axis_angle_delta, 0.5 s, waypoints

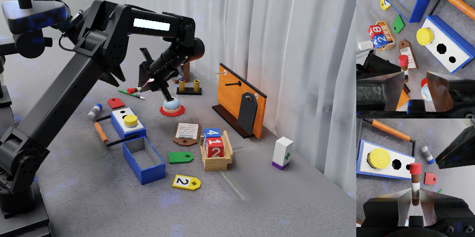R 384 32 138, -34 58 -74, -9 77 64, 12. L 328 67 160, 44 -53 -73, -35 64 -68, 32. Camera 23 -833 611, 41 74 -53, 87 -49 0

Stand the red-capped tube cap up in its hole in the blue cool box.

right position: 0.6 1.3 -0.2; rotation: 0.21 0.62 -0.75 6.6; gripper: 0.0
left position: 1.0 -0.7 0.8; rotation: -0.76 -0.63 -0.14 2.8; gripper: 3.3
